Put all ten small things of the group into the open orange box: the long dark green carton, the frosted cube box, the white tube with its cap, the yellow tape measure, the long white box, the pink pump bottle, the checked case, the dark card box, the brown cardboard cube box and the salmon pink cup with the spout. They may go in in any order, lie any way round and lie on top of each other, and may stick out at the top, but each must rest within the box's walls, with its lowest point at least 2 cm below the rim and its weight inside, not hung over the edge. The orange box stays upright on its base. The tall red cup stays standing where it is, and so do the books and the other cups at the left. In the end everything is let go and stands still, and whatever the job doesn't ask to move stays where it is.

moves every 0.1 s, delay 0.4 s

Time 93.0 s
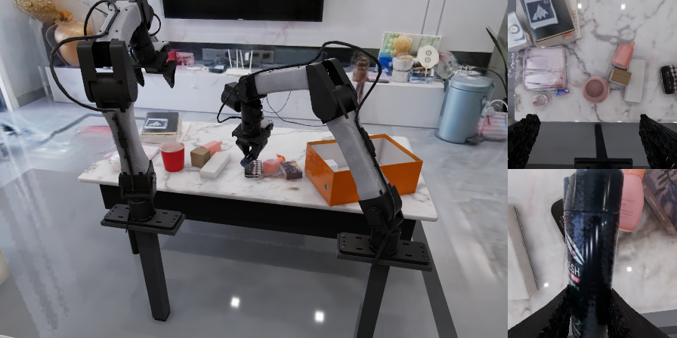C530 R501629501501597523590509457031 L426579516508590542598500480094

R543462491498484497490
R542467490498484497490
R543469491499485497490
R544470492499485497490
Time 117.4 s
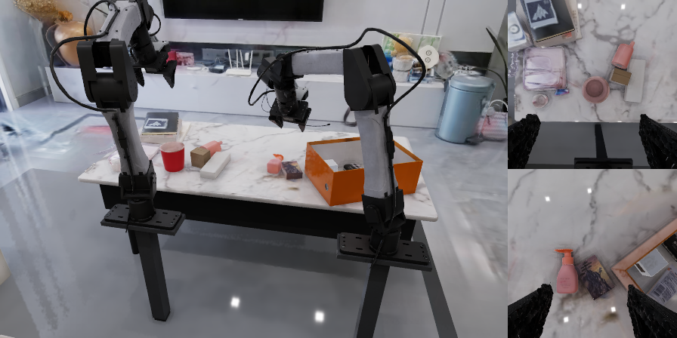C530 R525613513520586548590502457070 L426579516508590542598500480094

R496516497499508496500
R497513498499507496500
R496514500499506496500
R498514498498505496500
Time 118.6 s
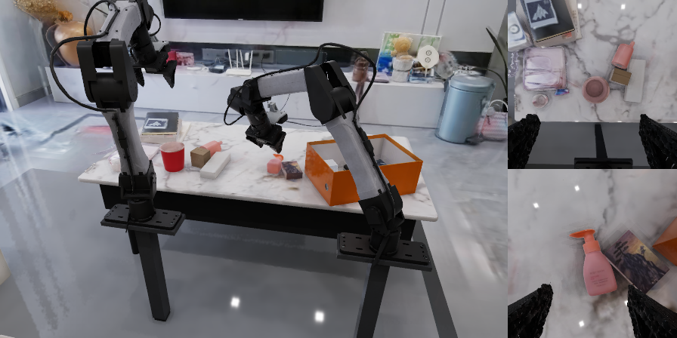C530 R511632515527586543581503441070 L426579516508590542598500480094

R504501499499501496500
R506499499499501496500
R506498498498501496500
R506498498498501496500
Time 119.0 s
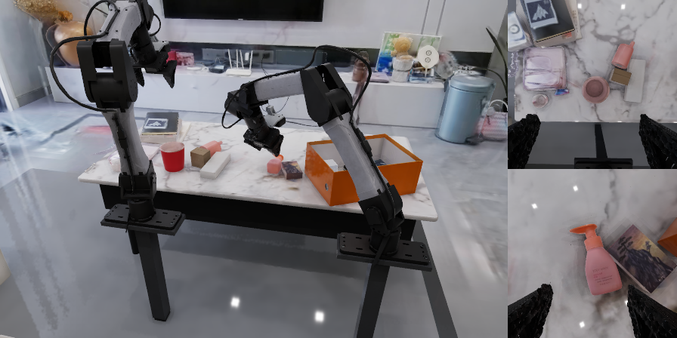C530 R510634515529586543580503440070 L426579516508590542598500480094

R506498498498500496500
R507500497498500495500
R508501496498500495500
R505501497498500497500
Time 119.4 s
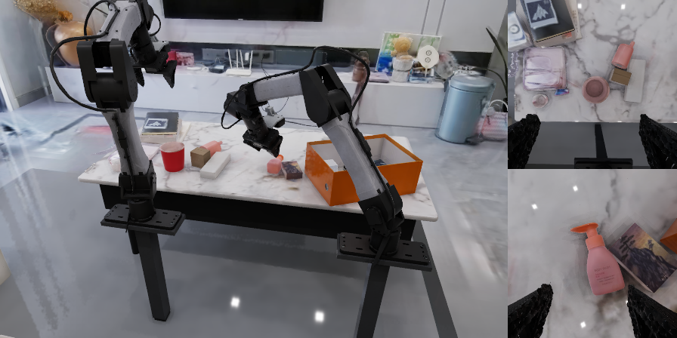C530 R509634515528586543580504440070 L426579516508590542598500480094

R503500498
hold
hold
hold
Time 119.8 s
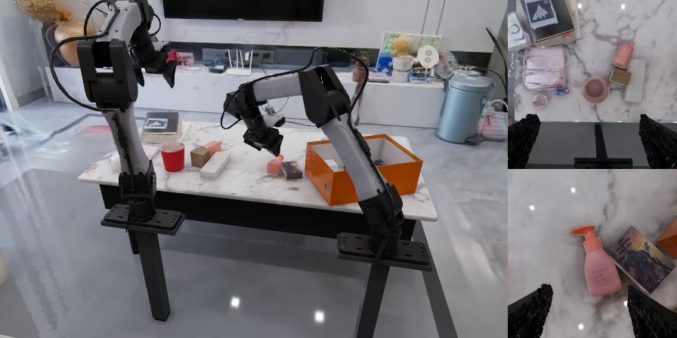C530 R511634515532585542580500439070 L426579516508590542598500480094

hold
R502507501503499493486
R504513501506499485486
R505519501508499478493
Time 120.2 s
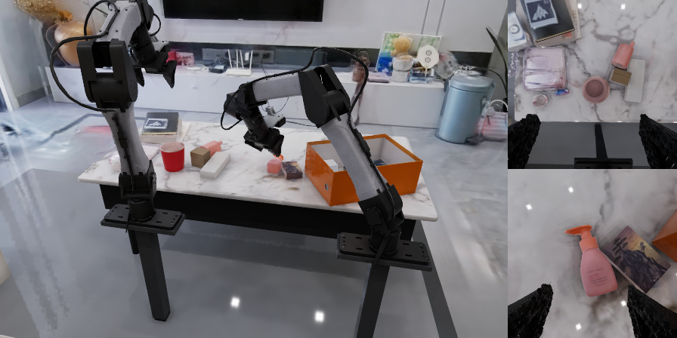C530 R511634514532585541580499439070 L426579516508590542598500480094

R505520500509499475500
R508516500510499474500
R511511501511500474500
R513512502510500479500
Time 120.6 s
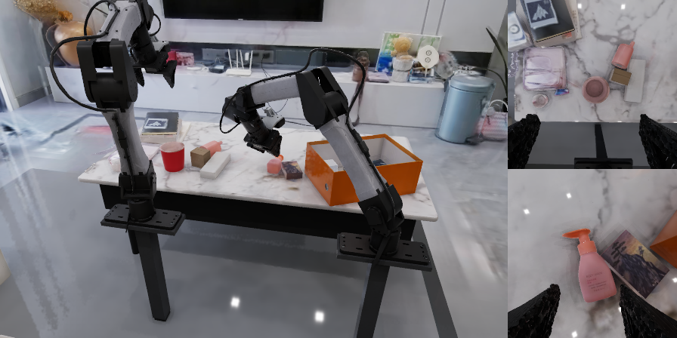C530 R512637515541580545580493440056 L426579516508590542598500480094

R513517501507501485500
R512511499505501491500
R509505498503501494500
R507502498502500496500
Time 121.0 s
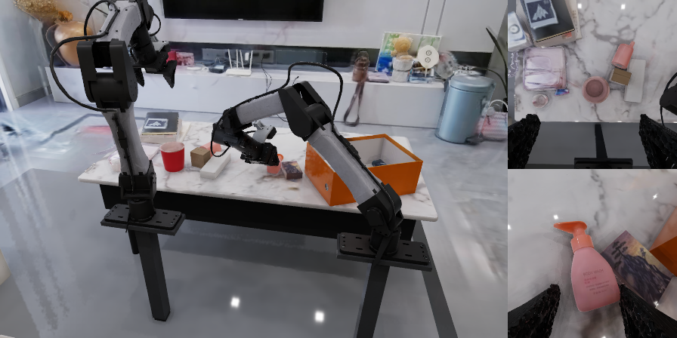C530 R513645515557564552578478441057 L426579516508590542598500480094

R506503497
R505504497
R505504496
R502502498
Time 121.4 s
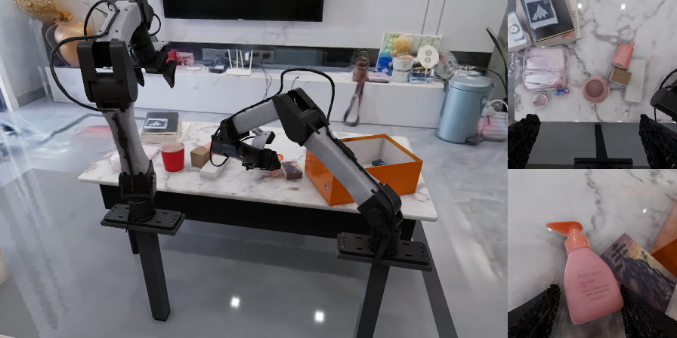C530 R514646515561558554576476439057 L426579516508590542598500480094

hold
R499500500501500501465
R499500500500500501465
R500500500500500501477
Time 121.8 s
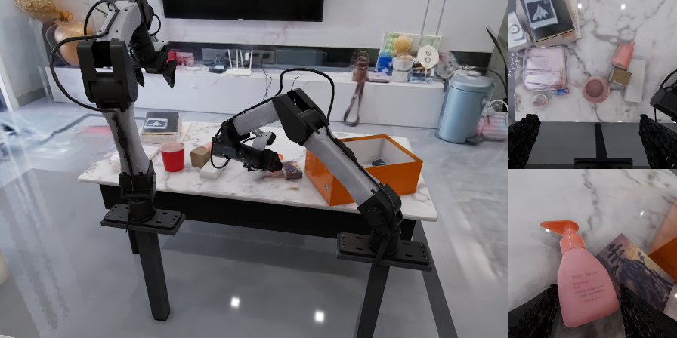C530 R516648514563557553575474440057 L426579516508590542598500480094

R500500500500500501477
R500499500500501501477
R500480499
R501460499
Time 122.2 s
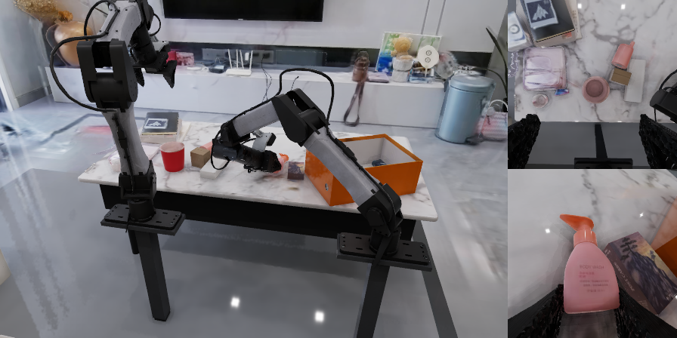C530 R516648515563556554575474439045 L426579516508590542598500480094

R508438497498503501490
R513418496498505501490
R512427496499504502490
R524426492500504502490
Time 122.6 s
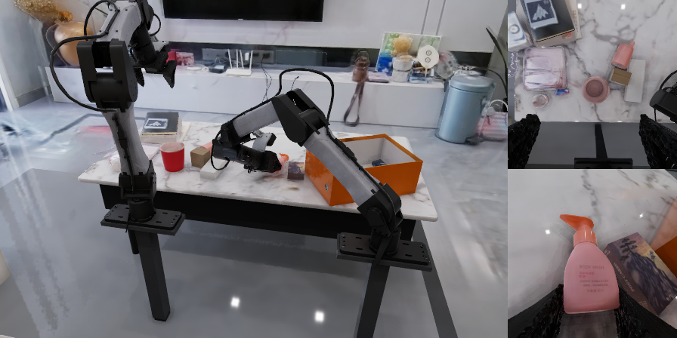C530 R516647514564555554575473439045 L426579516508590542598500480094

R538429488500504501490
R553431484500506500490
R563433483501507499490
R552450485500506499490
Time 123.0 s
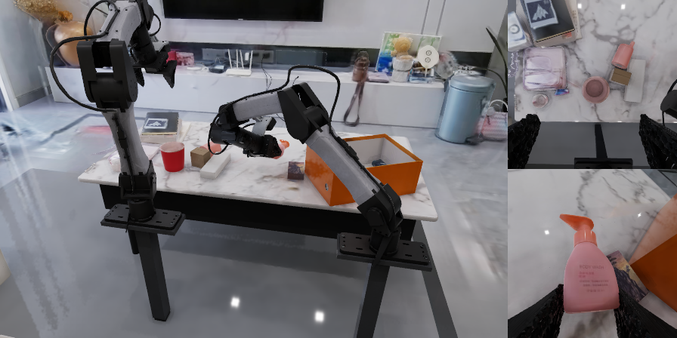C530 R516630514563556553575475438045 L426579516508590542598500480094

R537467490499505498490
R523481493498503497490
R518487493497502496490
R519486493498502497490
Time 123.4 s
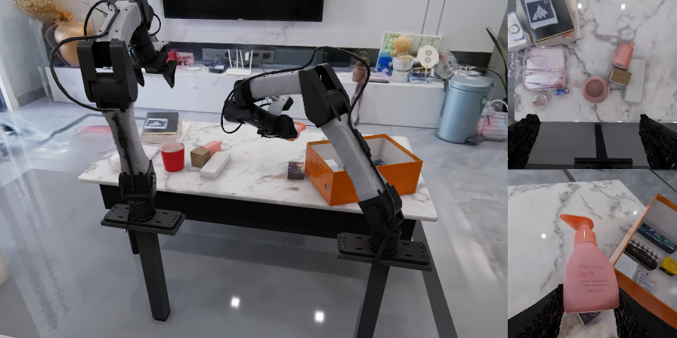C530 R532613510566557550570478432045 L426579516508590542598500480094

R519484494499502497490
R520481495500503498490
R519479495
R516479495
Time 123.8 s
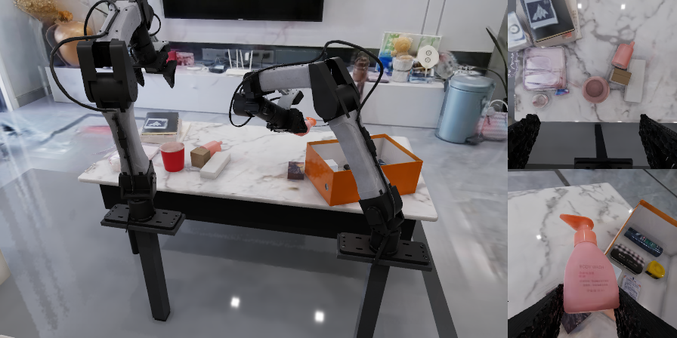C530 R535612509568556548569475432045 L426579516508590542598500480094

R514480495
R511481497
R511482497
R511482497
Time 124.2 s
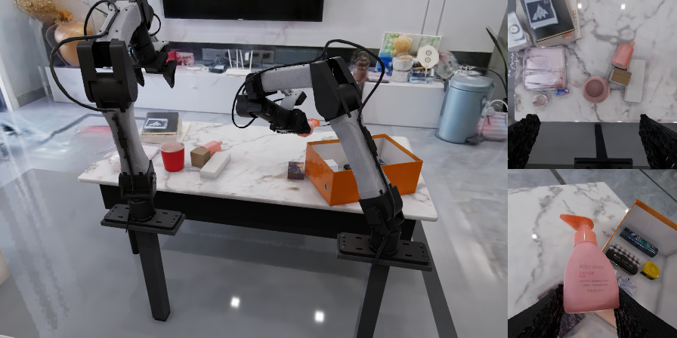C530 R538612508569556546567474431045 L426579516508590542598500480094

R511482497
R510484497
R506488498
R503494500
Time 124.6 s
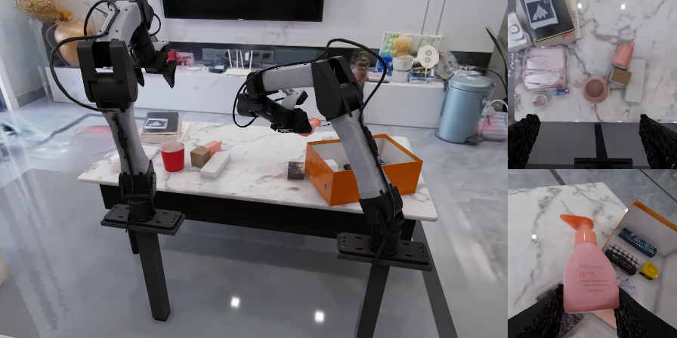C530 R538611508569556546567474431045 L426579516508590542598500480094

hold
hold
R499501502
R499501501
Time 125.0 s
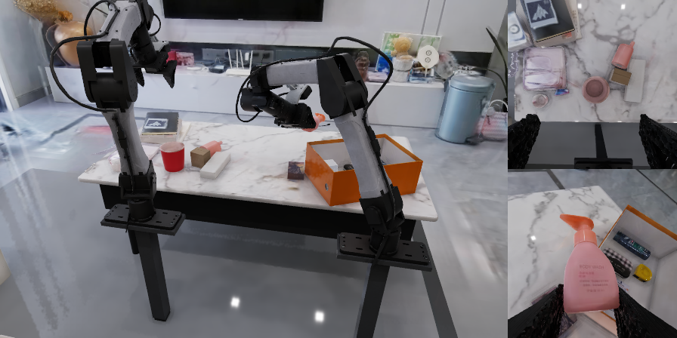C530 R541607507570556545566474430045 L426579516508590542598500480094

R499501501
R499501501
R499501501
R499501501
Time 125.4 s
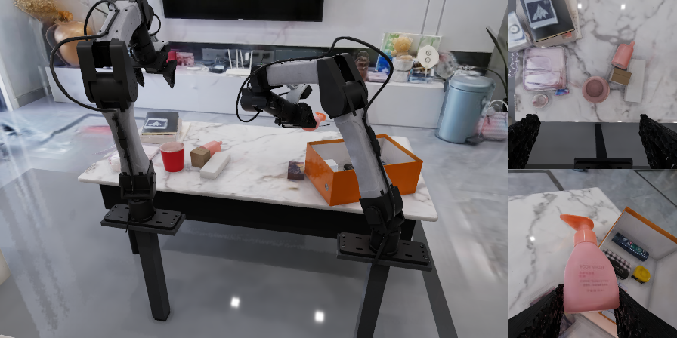C530 R541606507570555545566474430045 L426579516508590542598500480094

R499501501
R498501501
R511508495498505503490
R523514490496511505490
R534521484495517508490
R537523478495520511490
R535523475496522512490
R532522474497523513490
R530524474497524511490
R531525473496525509490
R531525473496523507490
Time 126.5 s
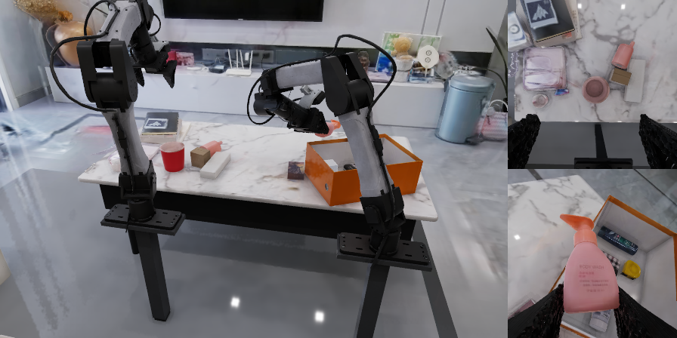C530 R554612504575559530553472420044 L426579516508590542598500480094

R532525472495522505490
R532525471491517503490
R531523473489513503490
R530523475490509504490
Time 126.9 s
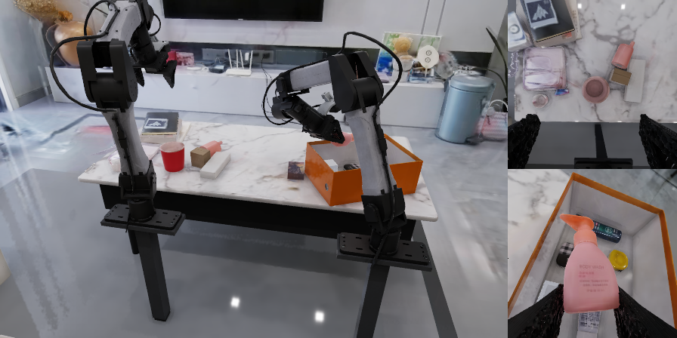C530 R566618499576564511535474410044 L426579516508590542598500480094

R530524476492506505490
R529524477495503505490
R528525480498501506490
R518528488499499505490
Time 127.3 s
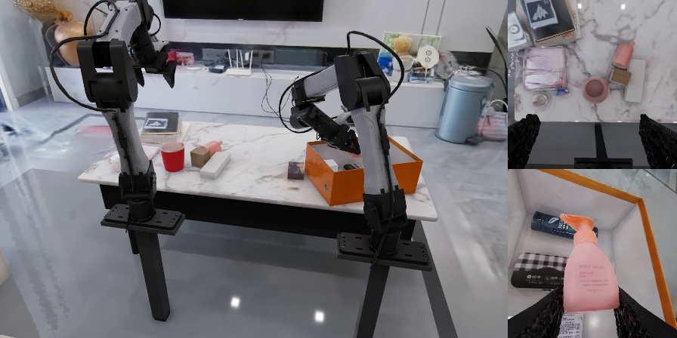C530 R579625492578562493519465408044 L426579516508590542598500480094

R509531496500498504490
R500524501501497503490
R498516501500497503490
R498511499499498502490
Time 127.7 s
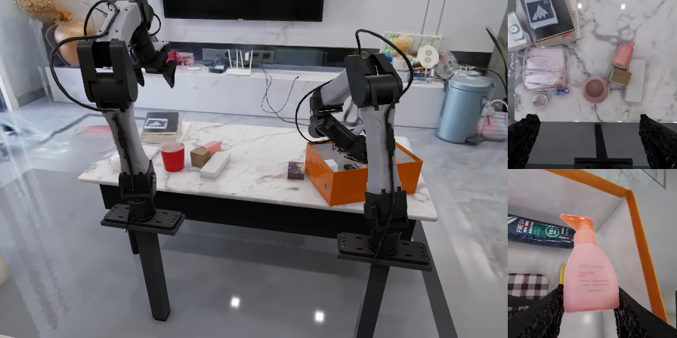C530 R590631485576563486515461409044 L426579516508590542598500480094

R498508498498498502490
R499507496497499501518
R499507495496499501518
R499506495497499501515
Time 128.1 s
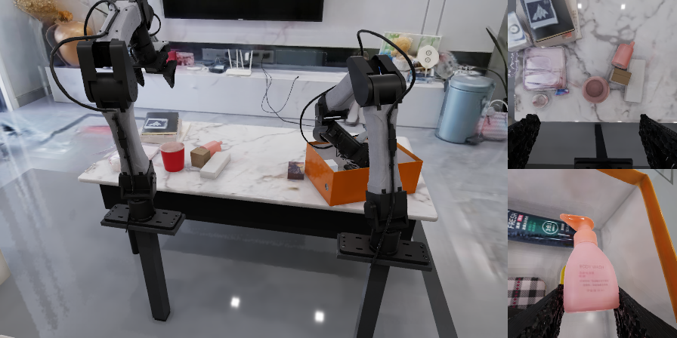C530 R590635486575565490518465408044 L426579516508590542598500480094

R499505496
R499504498
R498502500
R497482500
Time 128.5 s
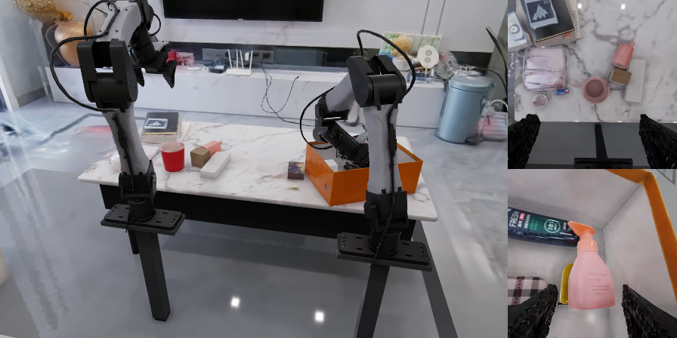C530 R590636485575565489519463409061 L426579516508590542598500480094

R497462500
R490445504497497502500
R483433507495494504500
R476439506494487505500
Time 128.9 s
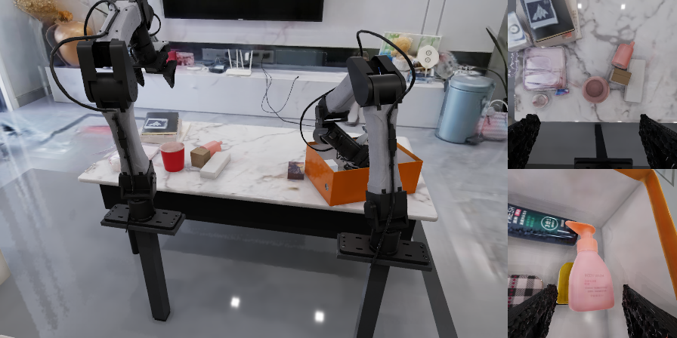C530 R591637485576565489519462409061 L426579516508590542598500480094

R470449502492480505500
R470462500489477506500
R470468503488477507500
R474475505486478507500
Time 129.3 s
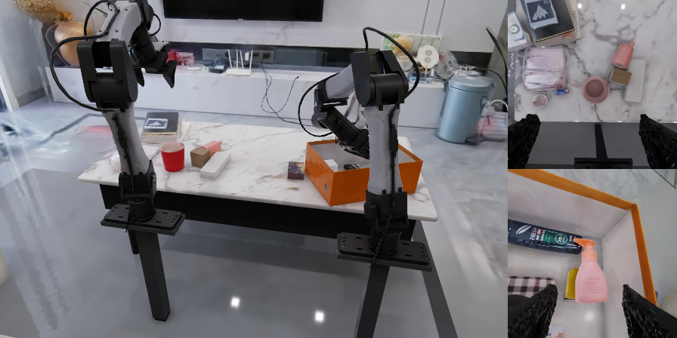C530 R587621491575566494525464410061 L426579516508590542598500480094

R476479504485478507500
R477483504484477507500
R477485504484477507500
R476487505484477507500
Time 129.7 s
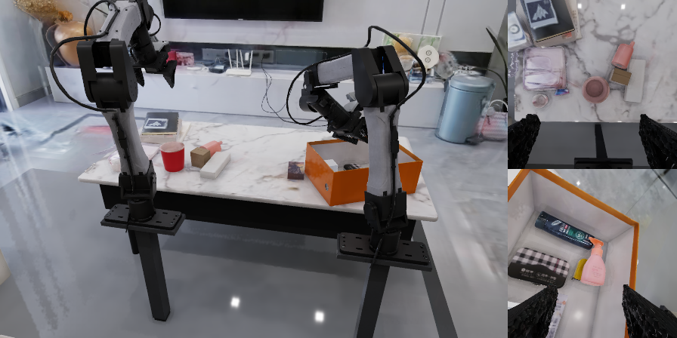C530 R578613493572569506547458422061 L426579516508590542598500480094

R476489505484476507500
R476492505484476506500
R476495505484476506500
R475497506483476505533
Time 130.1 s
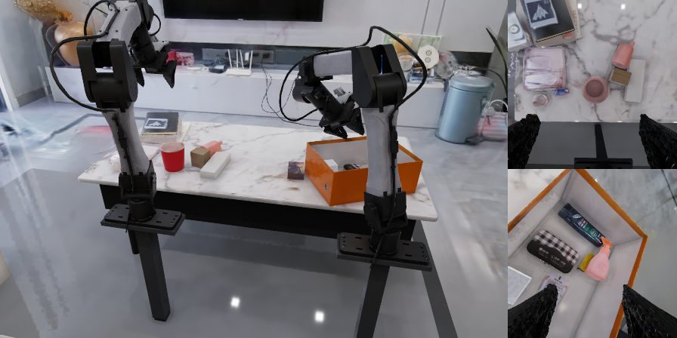C530 R572609496567574511564451441061 L426579516508590542598500480094

R475499507483476505533
R474501508483475505517
R475503507482475504500
R474503508483475504500
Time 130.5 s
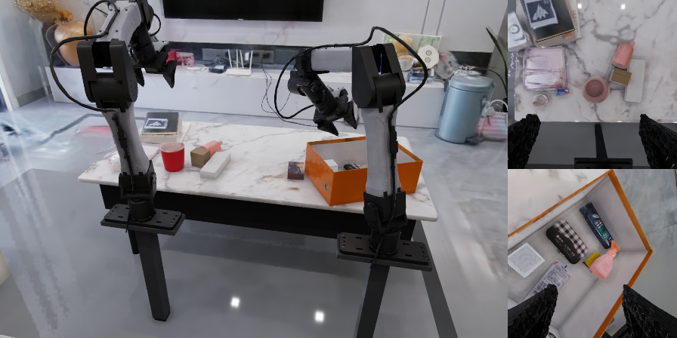C530 R566607498560578516577447464077 L426579516508590542598500480094

R474503508483475504500
R474503507484475504500
R474503507484474504500
R474503506485474504500
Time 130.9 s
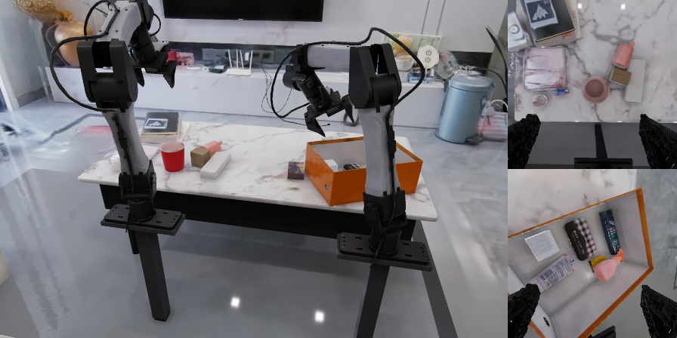C530 R560606501555582518584446492094 L426579516508590542598500480094

R473504507485474504500
R473505507486474504500
R473505508486474504500
R473506508486473504500
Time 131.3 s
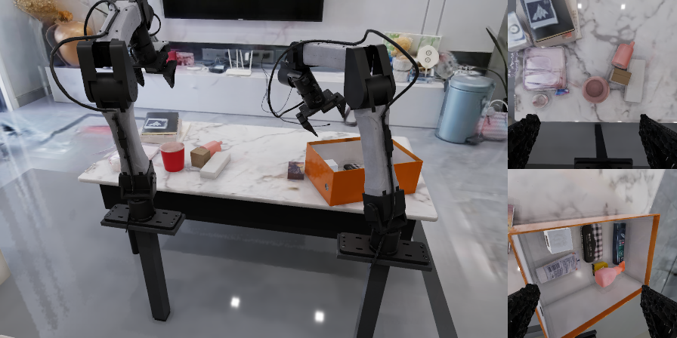C530 R554606503549585519583448519094 L426579516508590542598500480094

R472506509487473504500
R472508508486473504500
R471509508486473504500
R471510508486473504500
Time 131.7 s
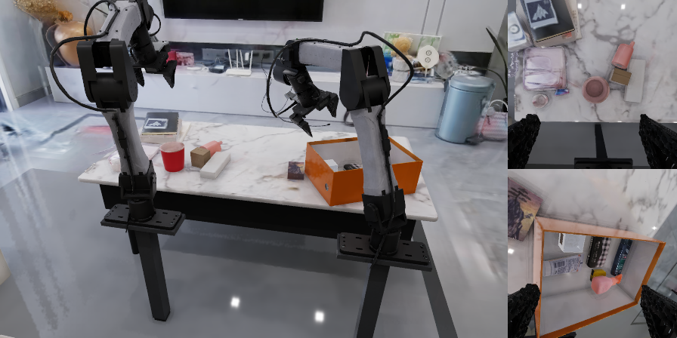C530 R549607506544588520575452545094 L426579516508590542598500480094

R472512506487473503500
R473514505487472503500
R473515506487472503500
R473517508487473504500
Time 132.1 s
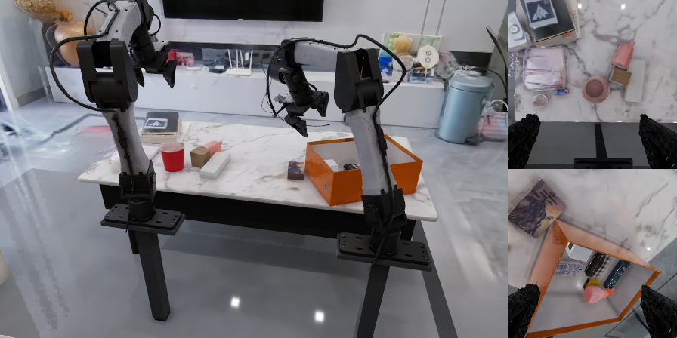C530 R543609509539590520561459568094 L426579516508590542598500480094

R474519509487474504500
R476522507486474504500
R477524506486474504500
R479525505486474504500
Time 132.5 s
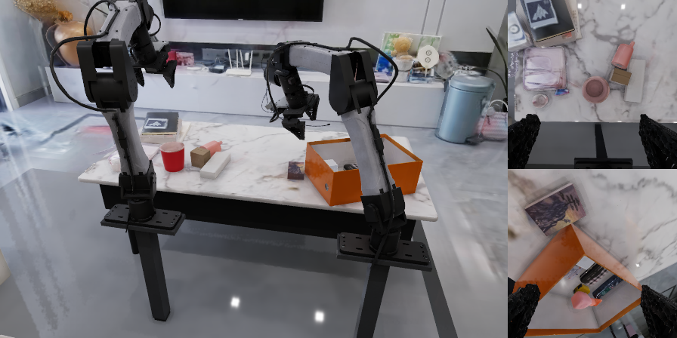C530 R539612510535592517540468586094 L426579516508590542598500480094

R480526505486474505500
R481527505486474506500
R482527506487476506500
R483522505490482506500
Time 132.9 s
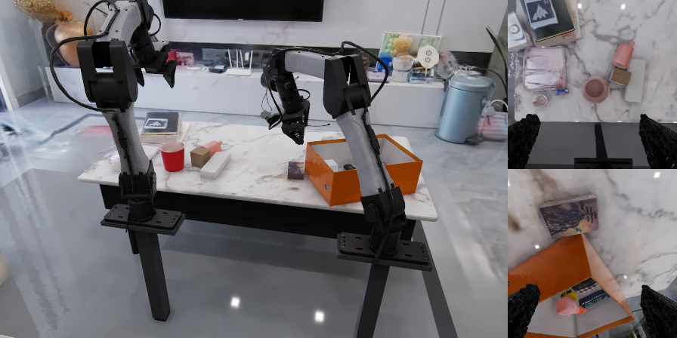C530 R536619511534593512517482597094 L426579516508590542598500480094

R484521504493487506500
R485519504495491506500
R487519503496493506500
R489521501496495505500
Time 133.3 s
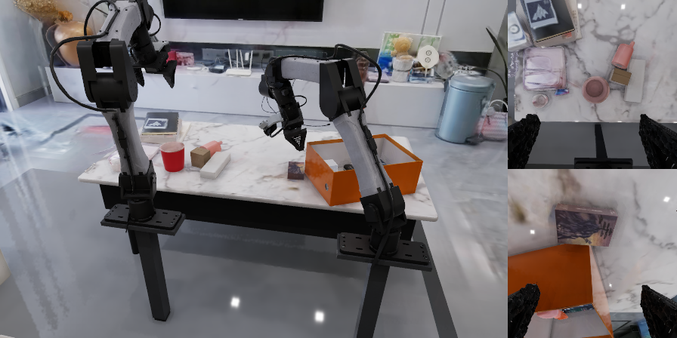C530 R534625511532594507494495600094 L426579516508590542598500480094

R489522500495496505500
R489521501496496505500
R489521501496496505500
R490521500496497505500
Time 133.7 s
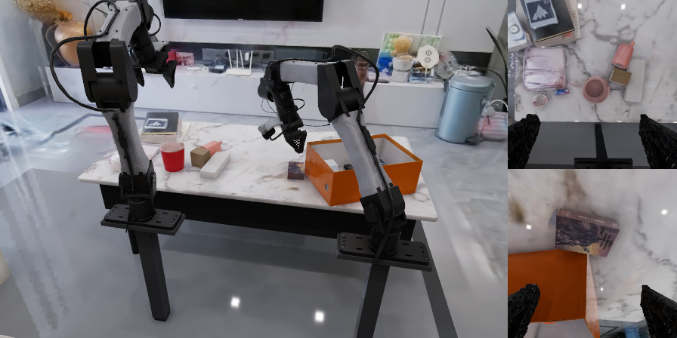C530 R532628512531595507486497599094 L426579516508590542598500480094

R490517500497498505500
R490514500497499505500
R491512500497500505500
R491511500497500505500
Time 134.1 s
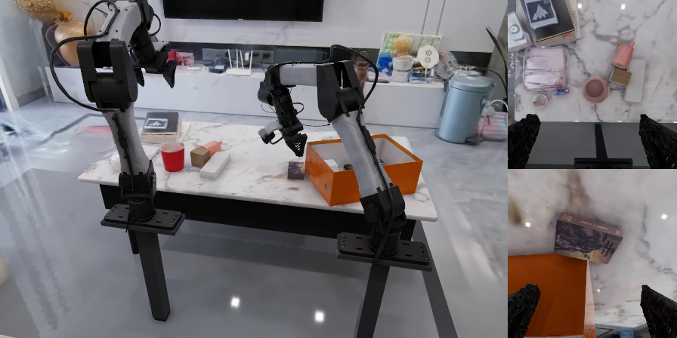C530 R532631512530595507482499598094 L426579516508590542598500480094

R491511500497500504500
R493510500498500503500
R495506500
R496501501
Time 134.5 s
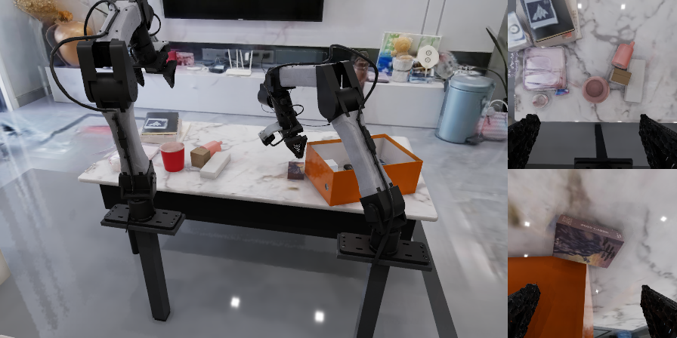C530 R531632512529595506481499598094 L426579516508590542598500480094

hold
hold
hold
hold
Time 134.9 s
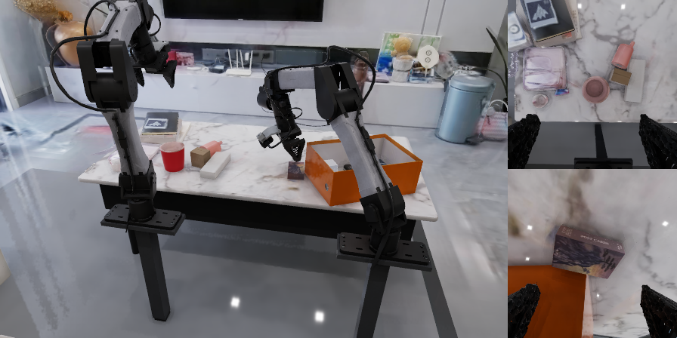C530 R530635512527596504481501598094 L426579516508590542598500480094

R502510499500509500500
R505521498500517500500
R506530497500524500500
R509535496500529500500
R510535497500524500500
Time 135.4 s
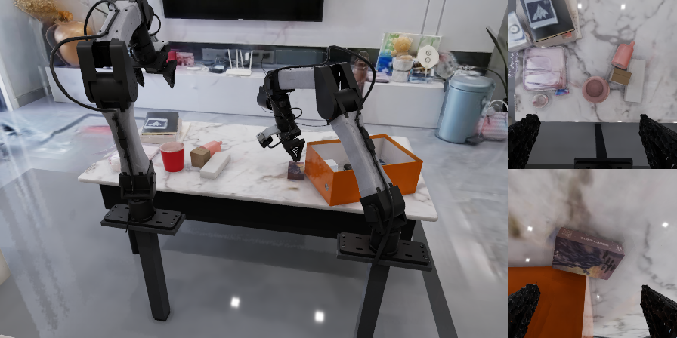C530 R530635512526596504482501598094 L426579516508590542598500480094

R510533498501519500500
R507522499501512500500
R504513500502508500500
R503506501502505500500
